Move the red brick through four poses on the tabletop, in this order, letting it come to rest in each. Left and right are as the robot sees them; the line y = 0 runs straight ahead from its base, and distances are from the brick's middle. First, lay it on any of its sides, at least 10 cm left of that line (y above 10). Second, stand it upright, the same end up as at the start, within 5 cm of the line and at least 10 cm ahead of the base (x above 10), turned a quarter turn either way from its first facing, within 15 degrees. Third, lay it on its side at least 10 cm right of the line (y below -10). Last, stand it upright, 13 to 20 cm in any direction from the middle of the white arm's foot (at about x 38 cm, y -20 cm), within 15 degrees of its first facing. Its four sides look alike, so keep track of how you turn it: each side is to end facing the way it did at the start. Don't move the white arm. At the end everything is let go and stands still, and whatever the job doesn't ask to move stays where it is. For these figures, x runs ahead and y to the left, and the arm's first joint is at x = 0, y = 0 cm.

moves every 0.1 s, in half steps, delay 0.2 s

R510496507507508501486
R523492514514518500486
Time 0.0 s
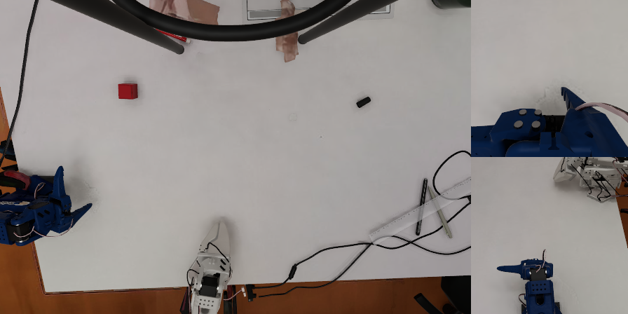C606 R417681175544590502495504400114

R547484533527534501476
R562480548537546506483
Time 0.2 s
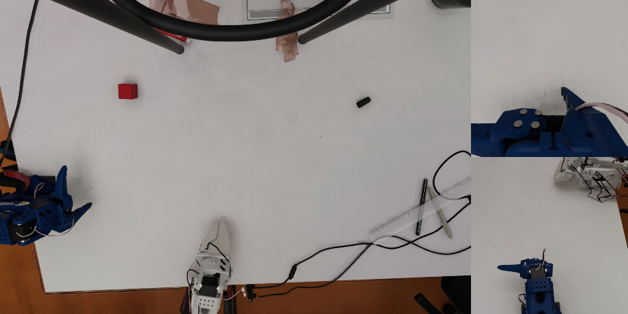C606 R417682176541591502491506401107

R569476572544558513475
R574474591547566516483
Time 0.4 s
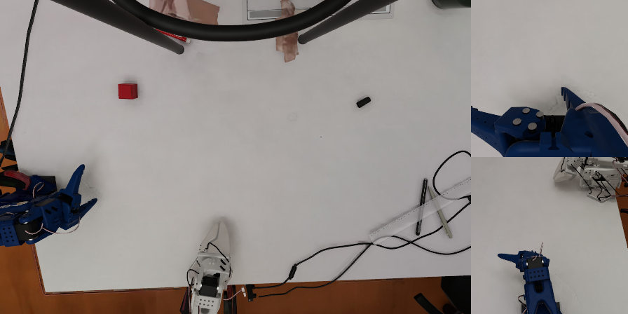C606 R422680180539592506476517404093

R568476610547572521476
R561480626547578524484
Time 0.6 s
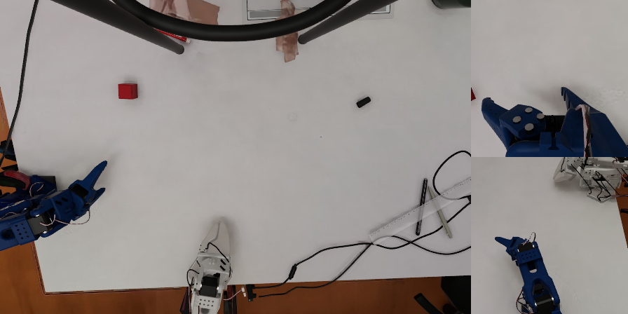C606 R431678190534593513447530420074

R541490634541576527490
R524500637535574530500
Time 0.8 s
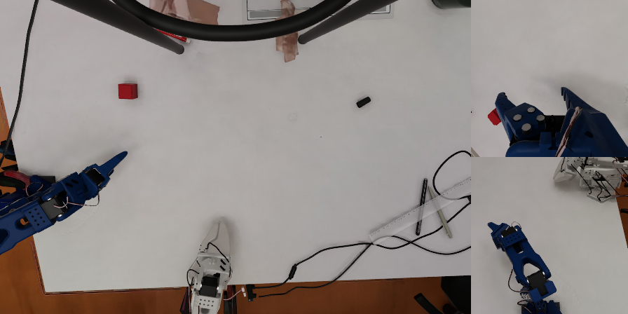C606 R438676203532593519424537446061

R508506627528564528500
R500504616524558524500
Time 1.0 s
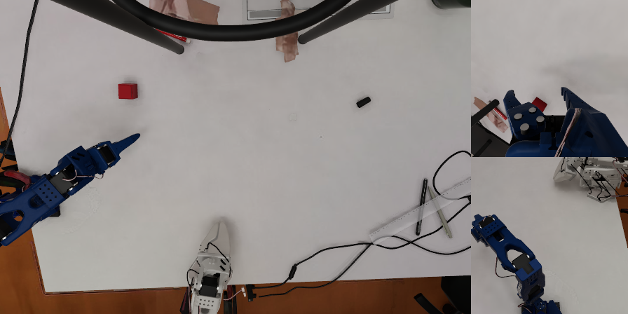C606 R441676217526594523409532474059

R496502583517542517500
R493500561513530510500
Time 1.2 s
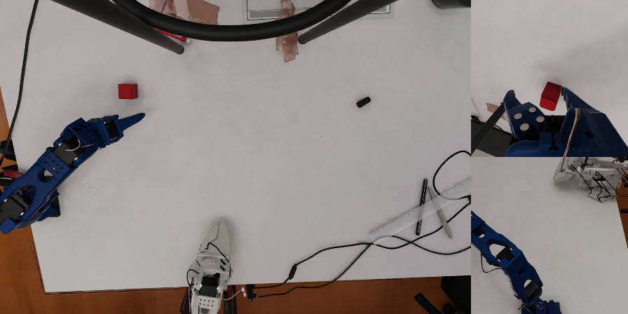C606 R441677226523594524404526490059

R496498533508514503500
R500494511504504499500
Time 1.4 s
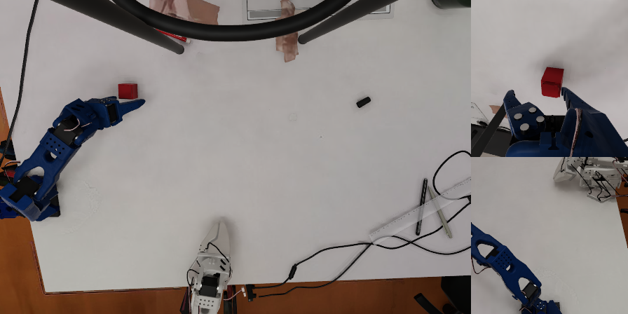C606 R440678234521594526402519507059

R500496503
hold
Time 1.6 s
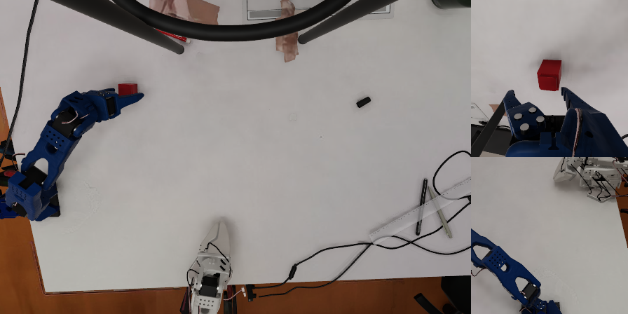C606 R440677236521594527402520508059

hold
hold
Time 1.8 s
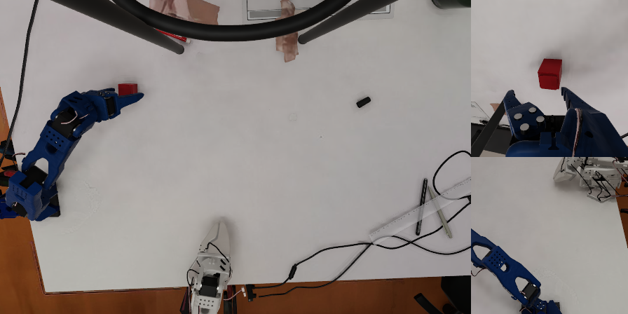C606 R440677236521594527402520508059

R496506501
R494512500
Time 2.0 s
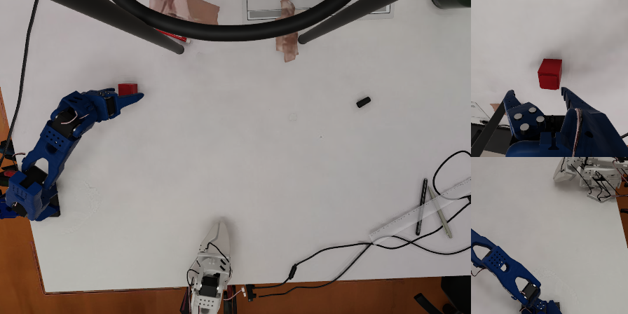C606 R440677236521594527402520509059

R494528500501500501500
R496538501
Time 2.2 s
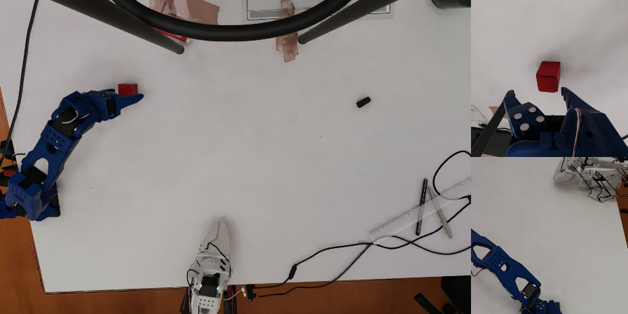C606 R439679235520595526402518509059

R496538501
R497528500
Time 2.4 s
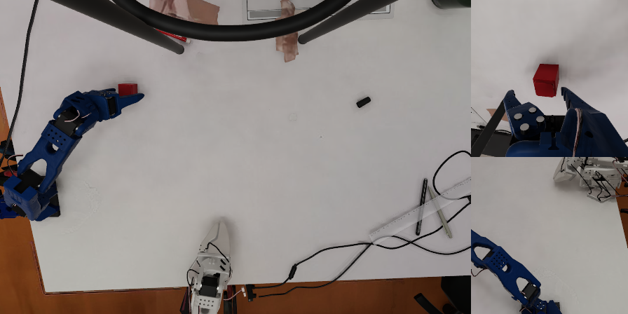C606 R439683235520595526402518509059

R506516500501502499491
R513510499500506500491
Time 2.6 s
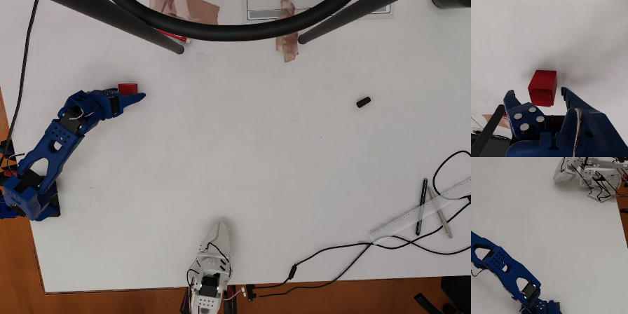C606 R439685235520594526402518509059

R513502501501504499460
R507498501501502499460
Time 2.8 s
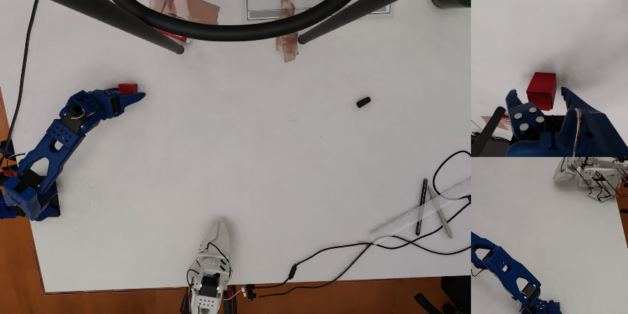C606 R439687236520594526402519509054

R504498499500502500460
R500504497499502501470
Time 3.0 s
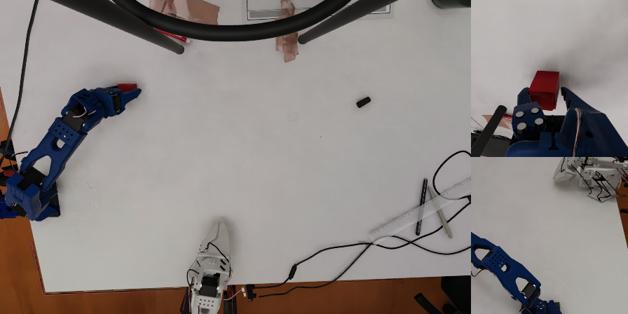C606 R440686237522593528403520510031

R500504497499502501470
R500506497499500501470
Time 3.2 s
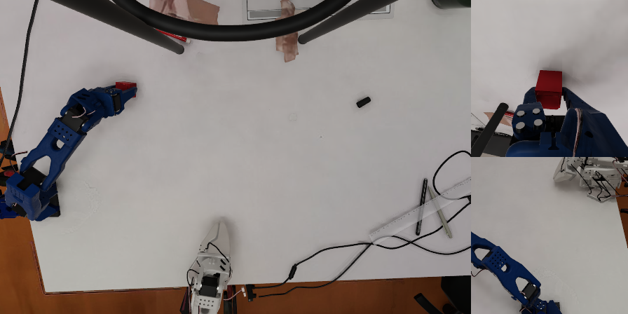C606 R440686237522593528403520510031

R500504497
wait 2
R501498499
R500494497
R503486494499494496490
R506478492501486490490
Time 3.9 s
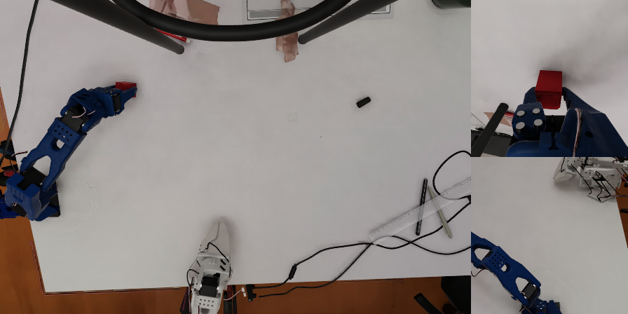C606 R440686237522594528402520510031

R511480483503468477490
R517482480503454466490
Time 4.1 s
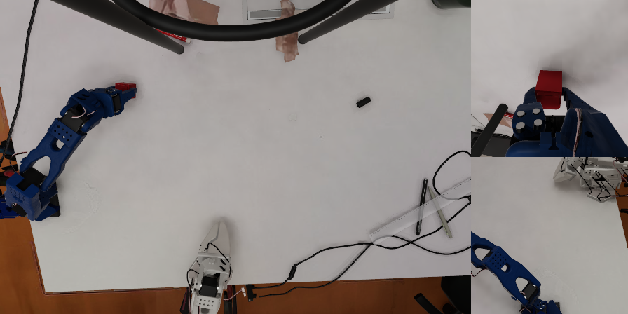C606 R440685235521594527402520506031

R518490470499446456490
R518494467494440446490
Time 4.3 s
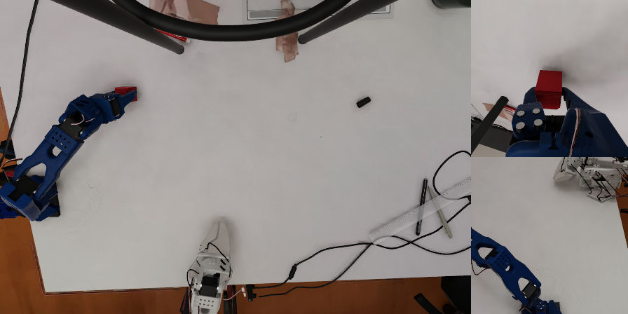C606 R442683233527591532406532490031

R518498459487434436490
R520496458480434426490
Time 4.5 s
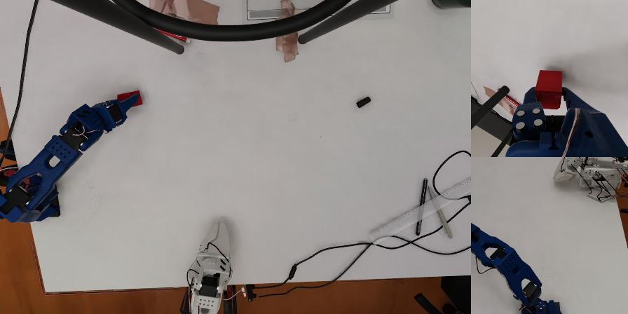C606 R444683230536585538418549469031

R518496456472436421490
R517494455465442417490
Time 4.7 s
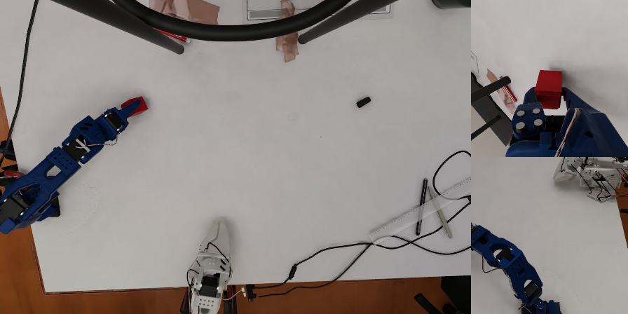C606 R446683226547576544445564447031

R516494453458448415490
R513496456452456415490
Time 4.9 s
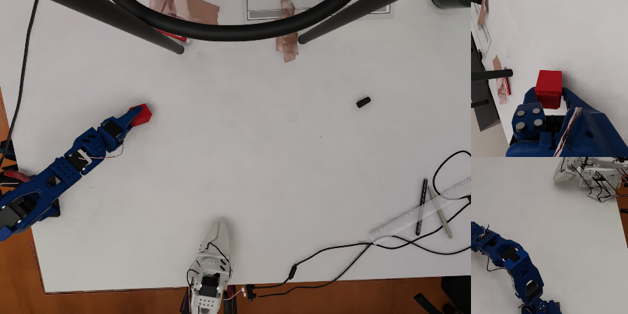C606 R448683223556569546471569433031

R511500460452464421490
R508508460448474428490
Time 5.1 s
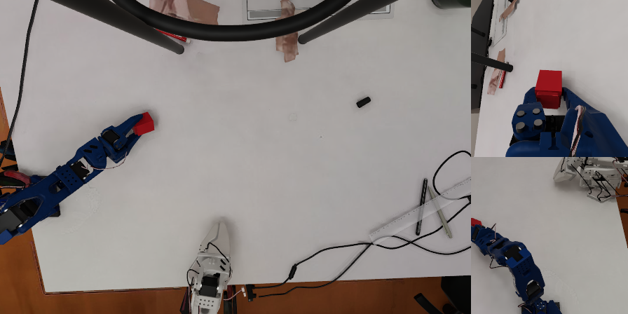C606 R450681217570552549515557419031

R506506466452480438490
R504506473459486448490
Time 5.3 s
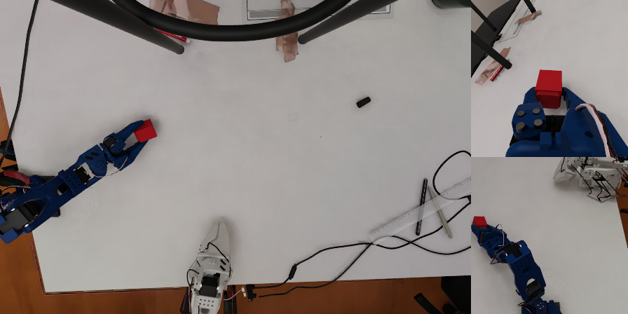C606 R451682214576544548531540414031

R503504480472492463490
R501502487482496476490
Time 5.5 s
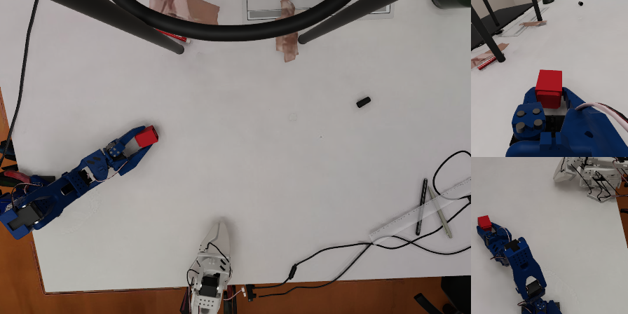C606 R452684210582533546545512412031

R501498493490498487490
R501496496497500494490
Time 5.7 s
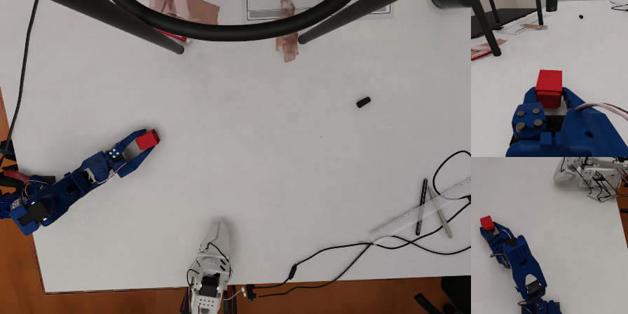C606 R452684209584529546547502412031

R501494499
R501494499
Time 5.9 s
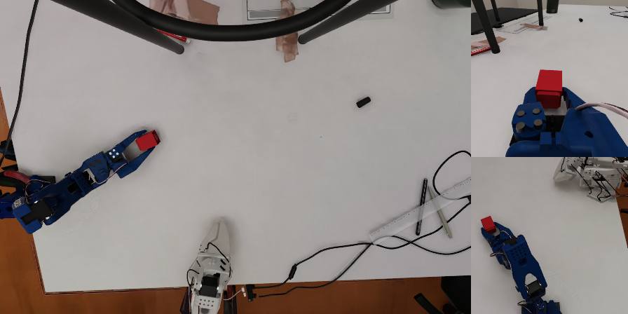C606 R452685209584529545547501412031

R501494499
R501494499
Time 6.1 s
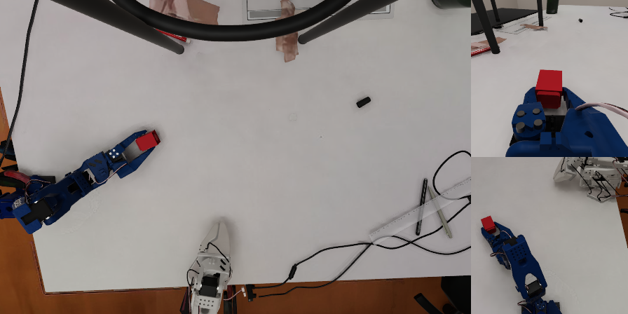C606 R452685209584529545547501412031

R500496500
hold
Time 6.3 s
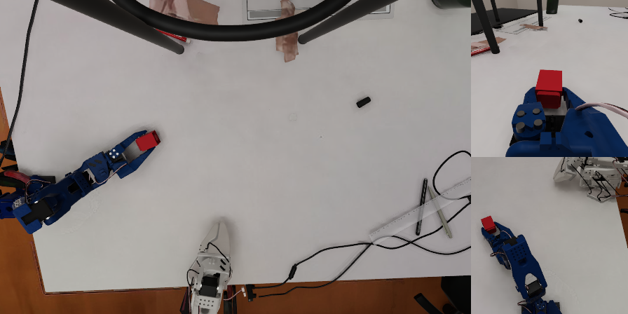C606 R452684209584528545547501412031

hold
R500504500
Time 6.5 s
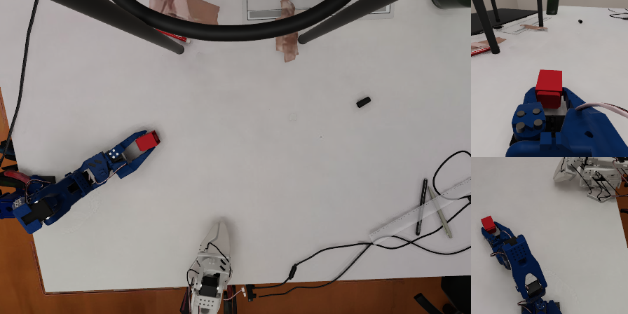C606 R452684209585528545547500412031

R500510500
R501514499
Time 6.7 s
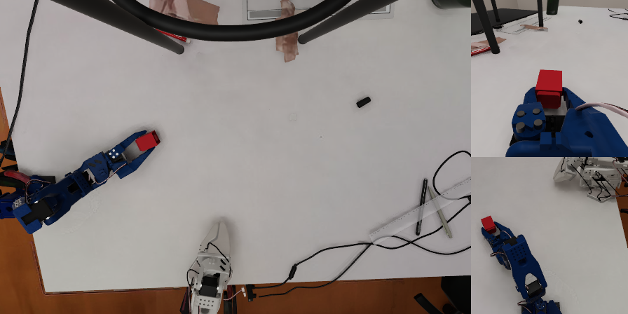C606 R452684209585527545547500412031

R501510501
R506502503
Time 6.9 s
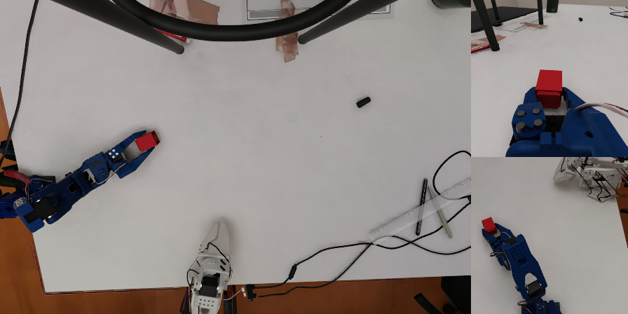C606 R451687208584530545547500412031

R504502501
R506500497499502499514
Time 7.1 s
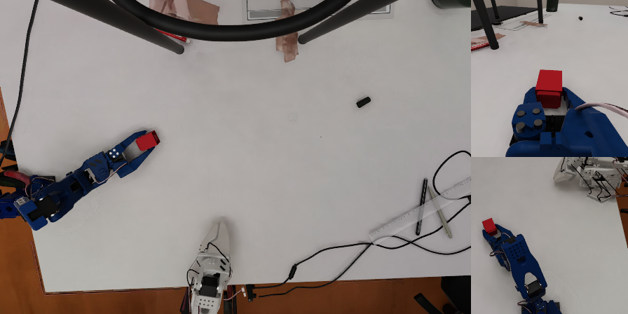C606 R451687208584529545547500412031

R507500490500504500512
R507502490500504500518
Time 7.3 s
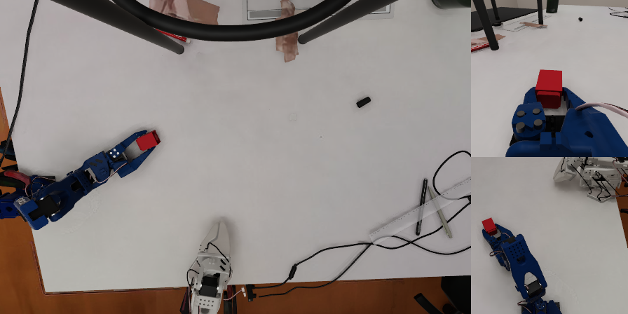C606 R451687208585528545547500412031

R506500494500502500511
R504500499500502500507
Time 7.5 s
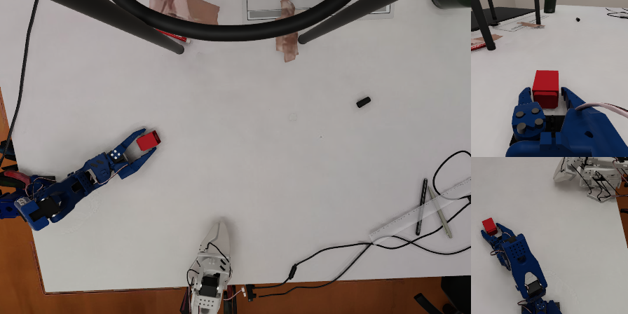C606 R452687207586528543545500411043

hold
hold
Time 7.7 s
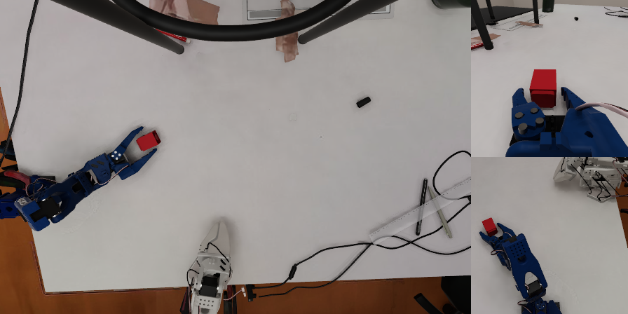C606 R452687207586529543545500411049

hold
R500498503
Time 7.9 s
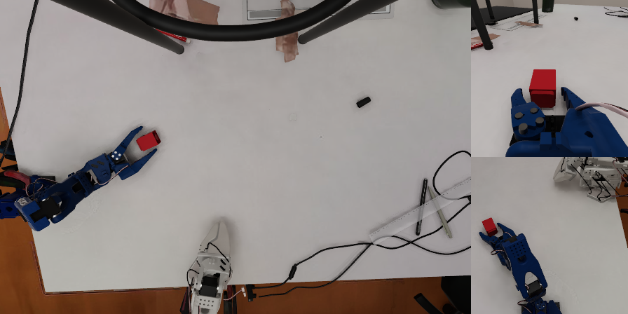C606 R452687207586529543545500411050

R499494504501498499500
R496492504501498499492
R492492503500498500492
R493492504500498500482
R494500503500498503486
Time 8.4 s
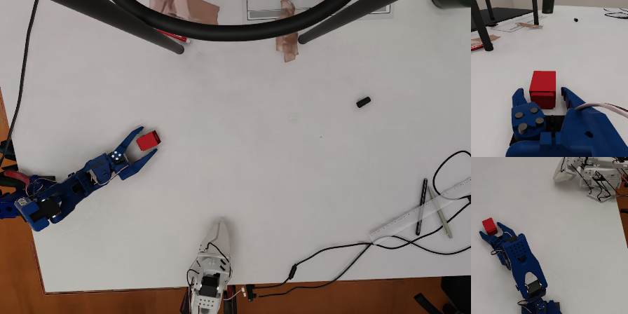C606 R453686207586527543545500411044

R496496501500498503461
R496490501499498501468
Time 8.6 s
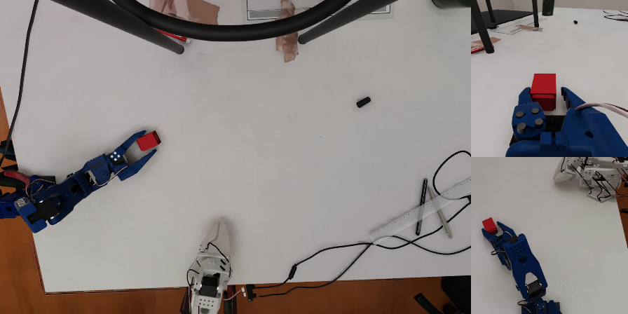C606 R452685207586527543545500411032

R496484496496502510471
R494482489494504517472
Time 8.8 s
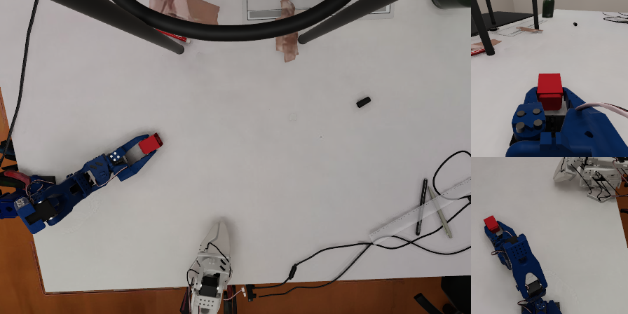C606 R453683207587526543545500411029

R492484477490508530472
R490492467486512542490
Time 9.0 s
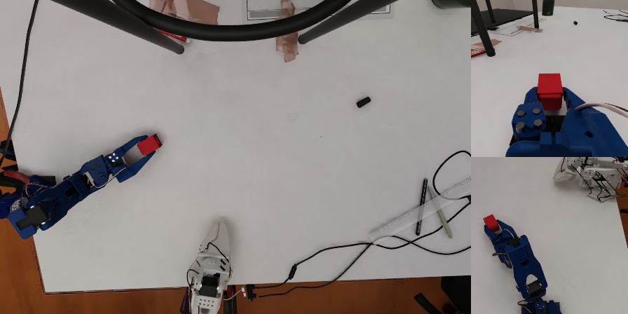C606 R452681206585531542545500411029

R489498458483518554490
R486502455483520562490
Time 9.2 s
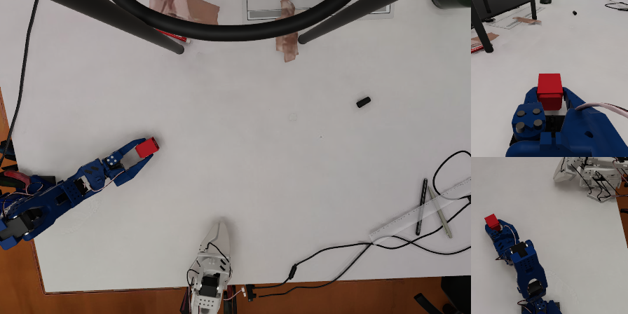C606 R451680203581546537542500409029

R486500452484524566490
R486496452486526568490
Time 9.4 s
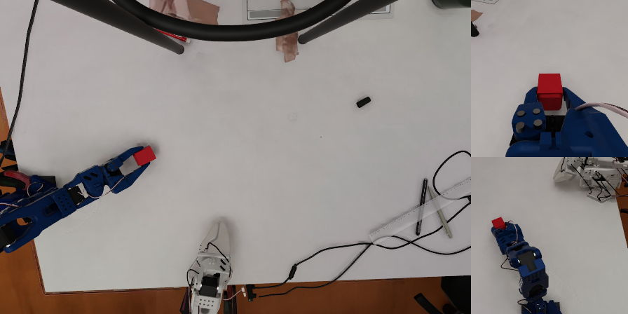C606 R449682199572564529537501407029

R483498452484528569490
R482498453486528571490
